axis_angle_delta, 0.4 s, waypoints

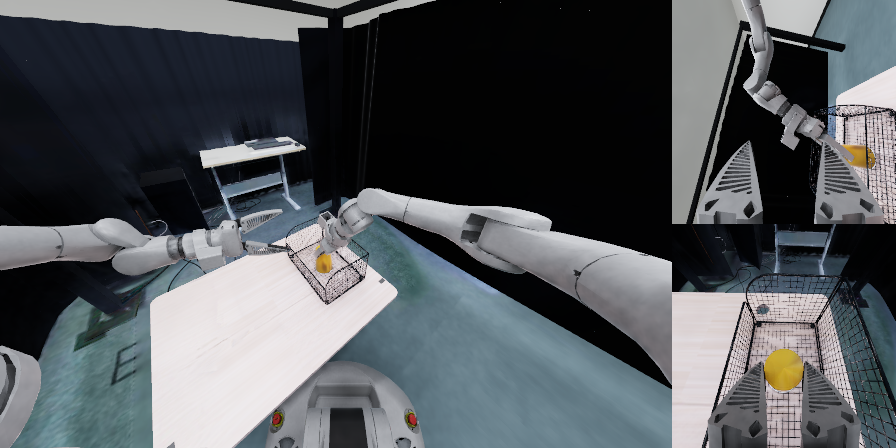R 607 84 102, 39 33 -86, 64 -77 0, 69. L 486 194 324, 38 -92 -10, -18 3 -98, 119. Base. Camera 50 26 694, 79 0 -62, 0 -100 0

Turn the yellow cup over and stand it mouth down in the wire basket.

right position: 0.0 -0.1 0.0; gripper: 10.0
left gripper: 12.0
base: 0.0 0.0 0.0
